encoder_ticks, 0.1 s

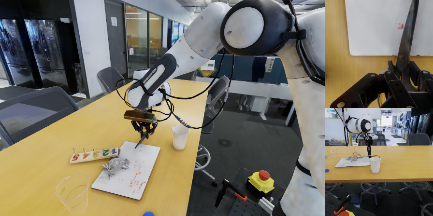R joints 4 28 -5 -110 2 138 60, 629 -8 61, 0 -1 -100, 88 47 -1, 28. Camera 115 451 547, 59 -68 -42, -74 -67 3
2099,2370,1988,801,2073,3617,2729,28

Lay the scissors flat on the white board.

2136,2296,1998,691,2064,3656,2751,0
